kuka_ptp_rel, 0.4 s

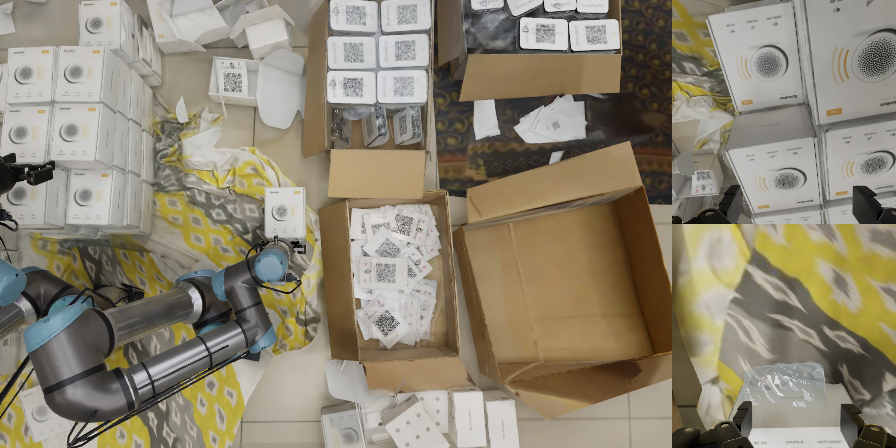R joints 35 -117 151 -130 -77 -64, 307 -305 93, 25 5 -97, -16 99 2, 73. L joints 72 -126 111 -103 -81 -15, 375 263 441, 49 1 -87, 1 100 2, 88. Camera 250 -476 1529, 10 2 -100, 18 -98 0

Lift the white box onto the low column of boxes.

R: PTP_REL {A1 3.18, A2 6.22, A3 -4.13, A4 -1.23, A5 -1.77, A6 19.22}
R: GRIP(73.3)
